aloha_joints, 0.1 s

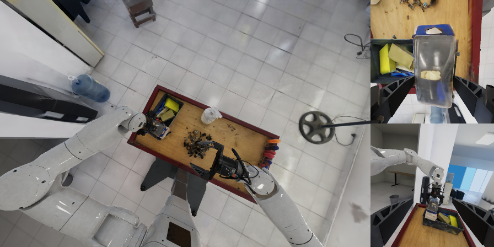R joints 15 -32 -25 -114 82 -18 36, 345 53 353, -6 100 -5, 98 6 18, 90. L joints 127 24 -115 -105 -21 17 -67, 378 356 145, 5 -1 -100, -99 11 -5, 88. Camera 374 115 853, 14 7 -99, 41 -91 0
[2.209, 0.412, -2.005, -1.836, -0.374, 0.298, -1.173, 0.98, 0.264, -0.562, -0.434, -1.986, 1.428, -0.314, 0.620, 1.00]

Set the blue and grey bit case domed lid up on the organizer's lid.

[2.206, 0.409, -2.002, -1.840, -0.371, 0.299, -1.174, 1.00, 0.264, -0.562, -0.434, -1.986, 1.428, -0.314, 0.620, 1.00]
